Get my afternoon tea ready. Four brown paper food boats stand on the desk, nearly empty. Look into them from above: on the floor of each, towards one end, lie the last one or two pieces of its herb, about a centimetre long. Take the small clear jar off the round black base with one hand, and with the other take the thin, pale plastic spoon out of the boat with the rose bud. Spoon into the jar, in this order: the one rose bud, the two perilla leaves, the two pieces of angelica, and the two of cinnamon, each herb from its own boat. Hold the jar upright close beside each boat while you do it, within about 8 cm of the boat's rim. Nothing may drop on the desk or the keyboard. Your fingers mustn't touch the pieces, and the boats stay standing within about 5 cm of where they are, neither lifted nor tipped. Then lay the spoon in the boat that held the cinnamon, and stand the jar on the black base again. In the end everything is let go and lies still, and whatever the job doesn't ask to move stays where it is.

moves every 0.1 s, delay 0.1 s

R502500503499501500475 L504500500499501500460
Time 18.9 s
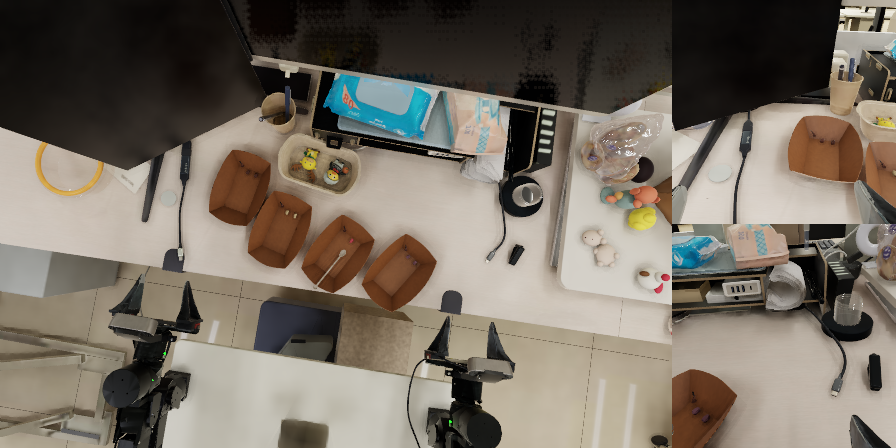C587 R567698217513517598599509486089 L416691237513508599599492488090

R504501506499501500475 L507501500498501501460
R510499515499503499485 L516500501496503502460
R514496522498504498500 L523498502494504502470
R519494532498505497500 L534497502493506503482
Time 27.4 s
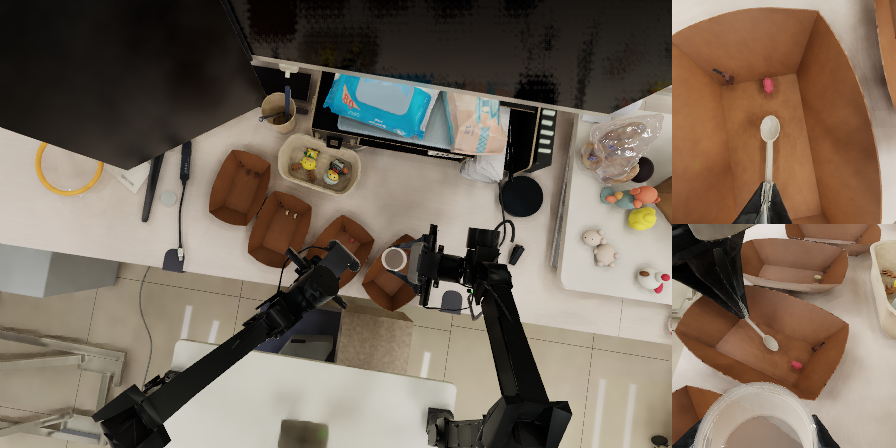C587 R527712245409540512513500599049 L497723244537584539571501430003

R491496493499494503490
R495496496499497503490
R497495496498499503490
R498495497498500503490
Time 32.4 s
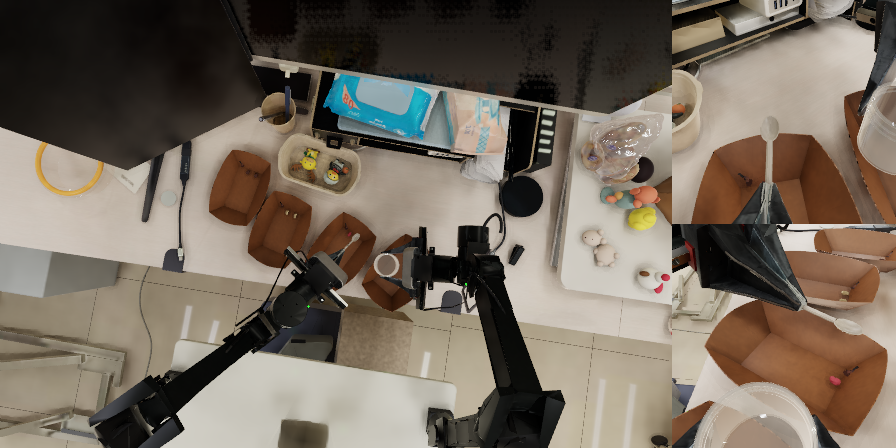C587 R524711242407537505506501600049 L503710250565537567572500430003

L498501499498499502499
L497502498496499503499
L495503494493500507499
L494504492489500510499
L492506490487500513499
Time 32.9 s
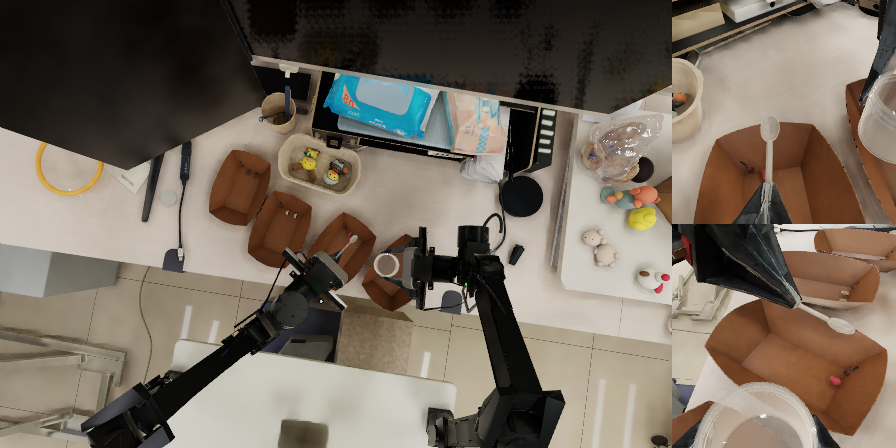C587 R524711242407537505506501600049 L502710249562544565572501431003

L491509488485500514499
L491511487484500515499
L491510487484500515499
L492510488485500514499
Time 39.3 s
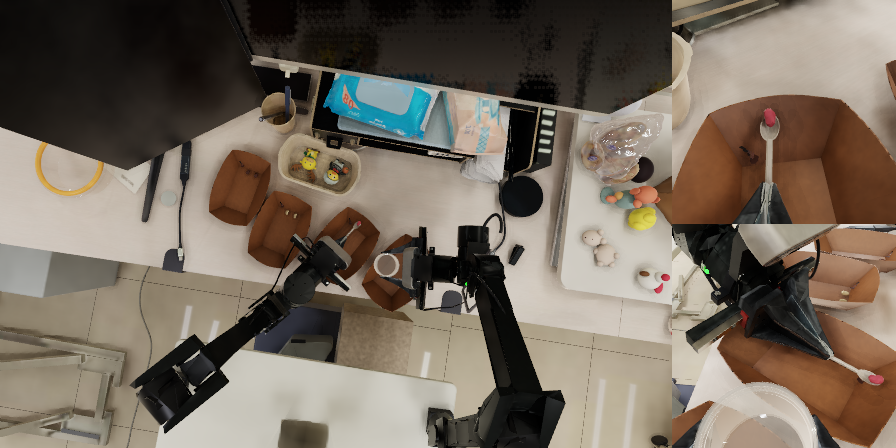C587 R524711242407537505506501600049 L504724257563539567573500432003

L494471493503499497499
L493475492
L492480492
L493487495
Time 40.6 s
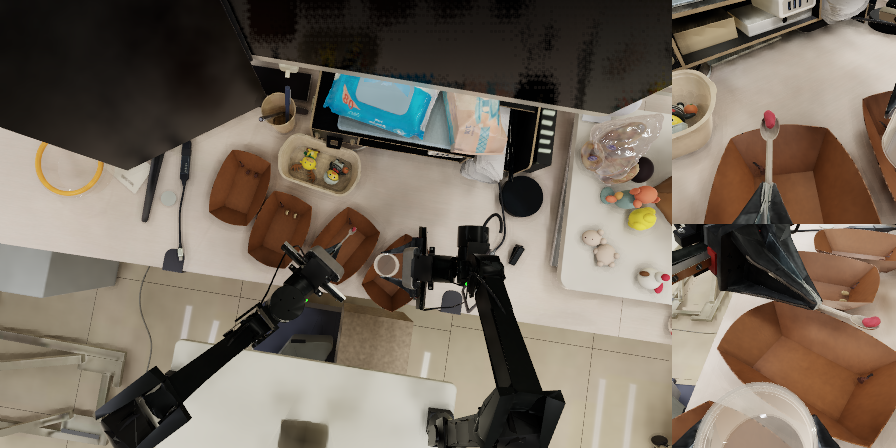C587 R524711242407537505506501600049 L501711254564535569573501432003

L500498500
hold
hold
hold
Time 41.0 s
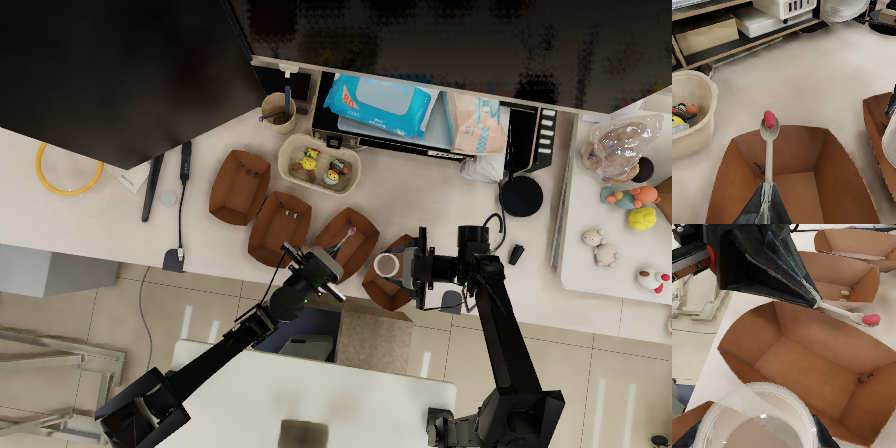C587 R524711242407537505506501600049 L501711254564534569573501432003

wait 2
L503499497
L506498494
L514495486499501500499
L519493480
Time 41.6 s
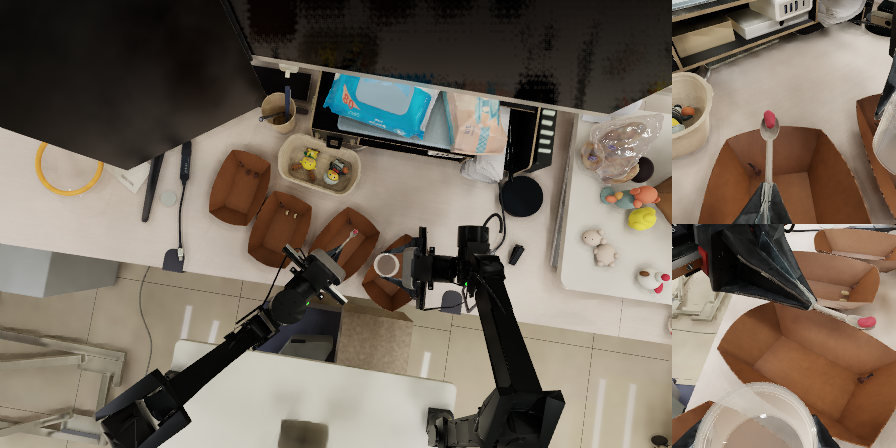C587 R524711242407537505506501600049 L503710252564534569573501432003

L523491476498501501499
L522493476
L522493477498500502499
L522494476
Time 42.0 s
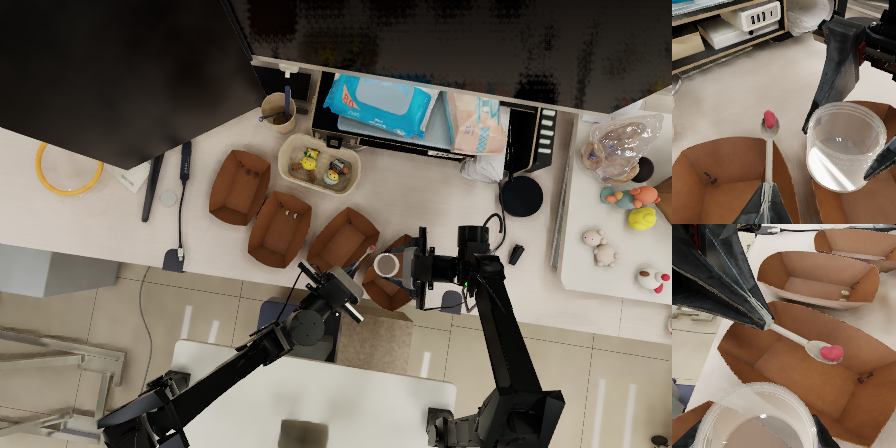C587 R524711242407537505506501600049 L512707243565535567572501430003

L519494478498500502499
L517496481
L510499489492497497499
L506501494487494492499
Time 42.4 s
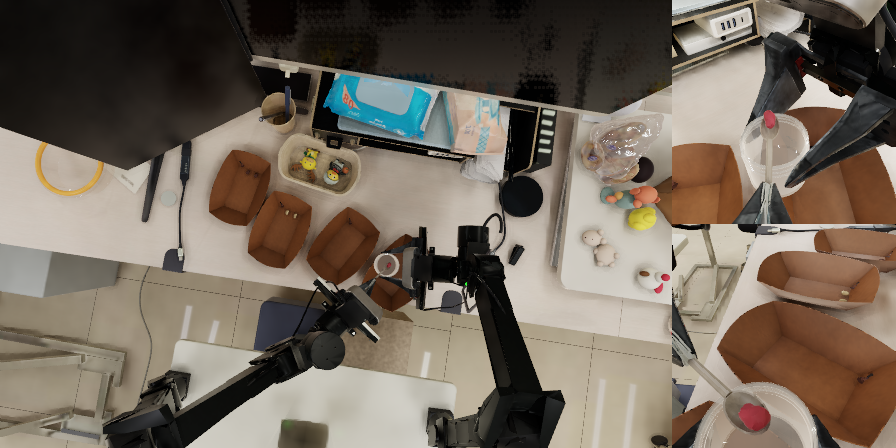C587 R524711242407537505506501600049 L520703234566536566571499430003

L503504497478489484499
L503503498472485477499
L505502497467482469499
L505502497464480465499
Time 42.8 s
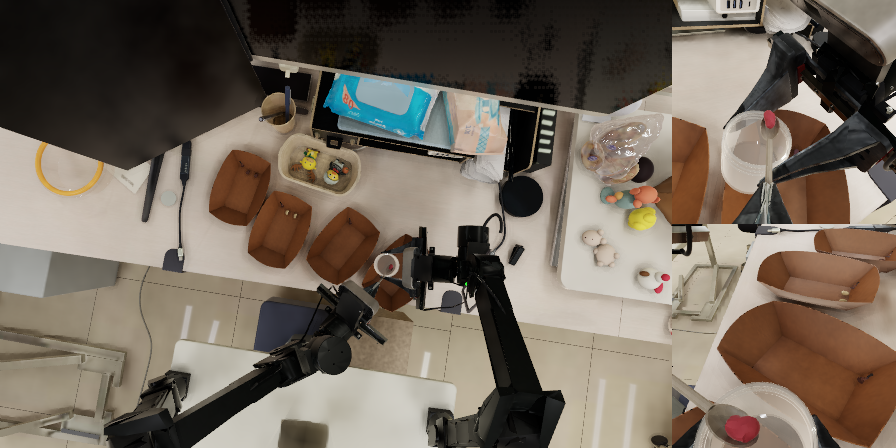C587 R524711242407537505506501600049 L521703233565538566576466445003

L505500498461479462499
L505497500459479461499
L505496501463480465499
L504497501468482469499
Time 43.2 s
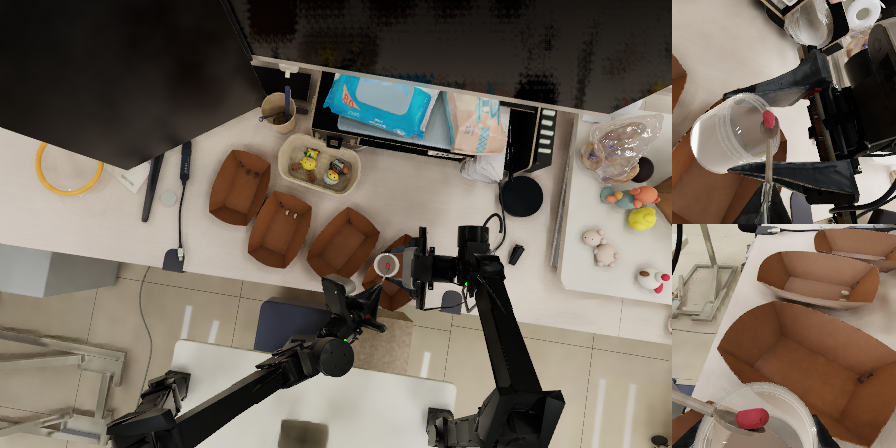C587 R524711242407537505506501600049 L523702232566537566557418490003

L502500500478487479499
L501502500485491487499
L500502500496498498499
L498502500504504507499
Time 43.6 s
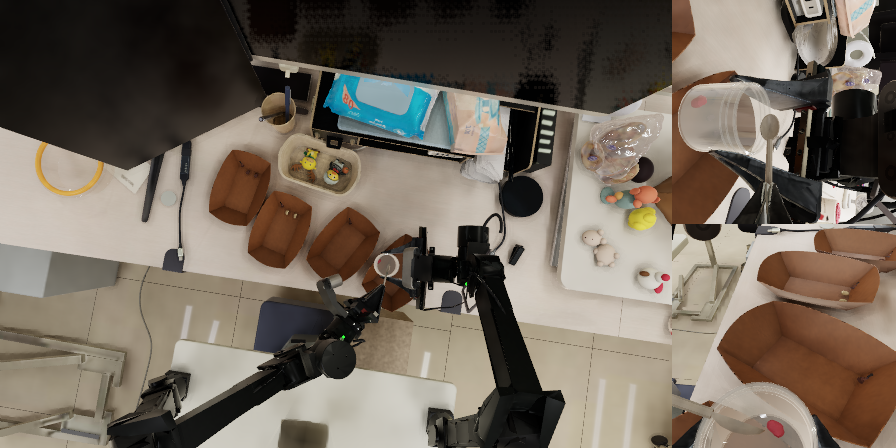C587 R524711242407537505506501600049 L524700232565537566533408518003

L494503499516514522499
L491501498524522532499
R503500499 L490502498529526538499
R507499497 L490504497531526539499
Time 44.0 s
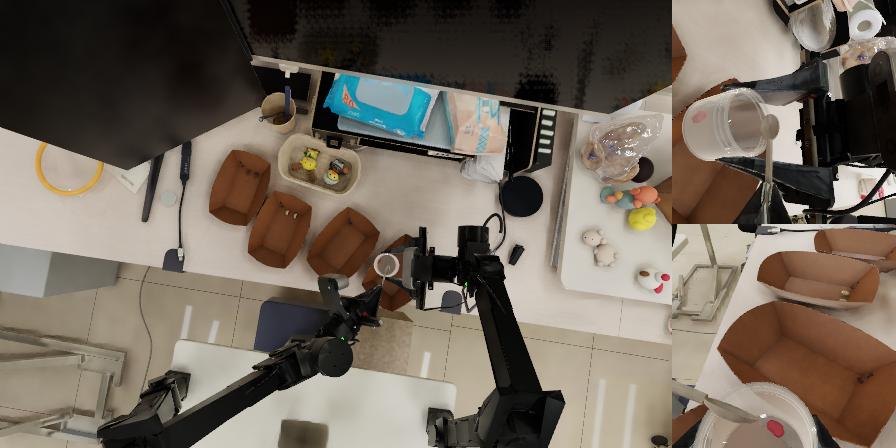C587 R524711242407537505506501600049 L522700232567541562556417494003

R516498494499501500490 L495509500524528542499
R524498491500502500490 L499510504517530544499
R536499486500503499490 L502516506514532547499
R543500483500503499490 L501526504514534549499
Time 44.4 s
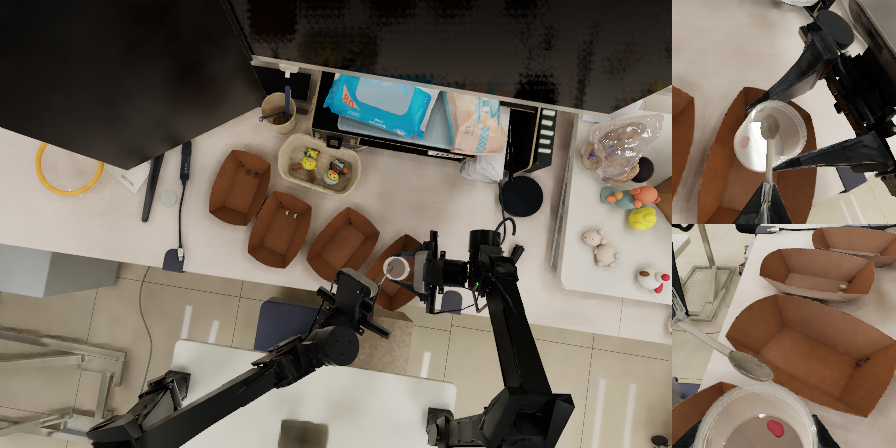C587 R531710240407537507508501600049 L522699234563557553577459452003

R547503480499503499490 L507535496509530542499
R546506479 L513537492504523533499
R538507480499500499490 L518538489498513522499
R531506483500500499490 L520536487494507515499
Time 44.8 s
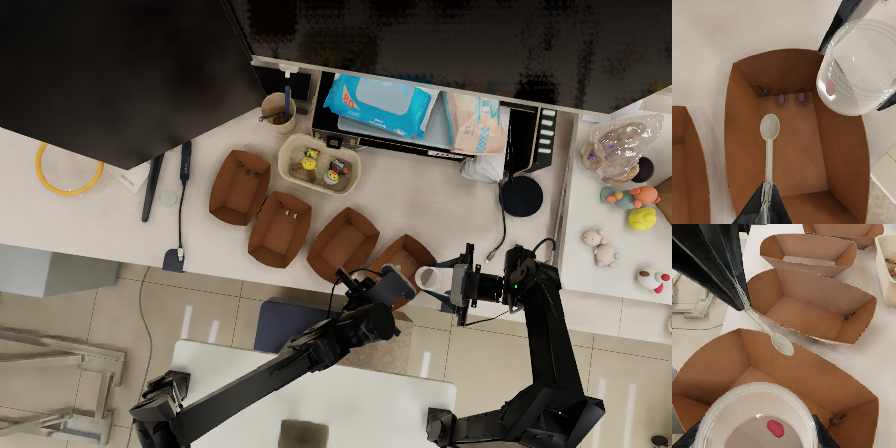C587 R548711235408537513514501599049 L527710234548578541567498426003

R520505487 L515529492495502509499
R512505491 L510523496496501506499
R505503494 L505517501498500503499
R501502495 L504515503
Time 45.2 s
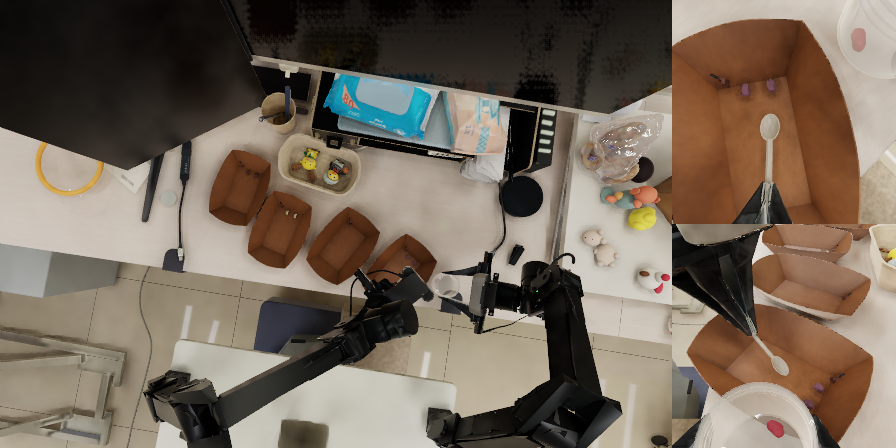C587 R556712232408537515516499599049 L533720231541584536564502423003

R500502496 L502509503
R500502496 L501504502
R499502496
R500503496
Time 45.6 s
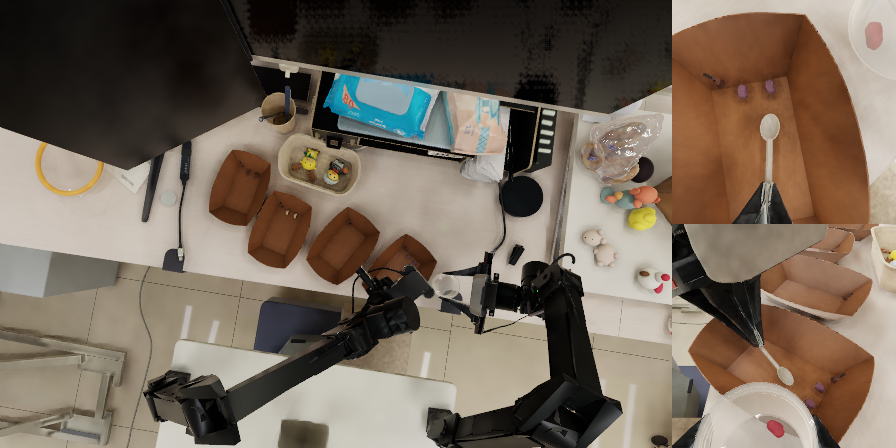C587 R556712232408537515515499599049 L533722232540584536564502423003

R500502497
L499502500
L498503500
L498502499
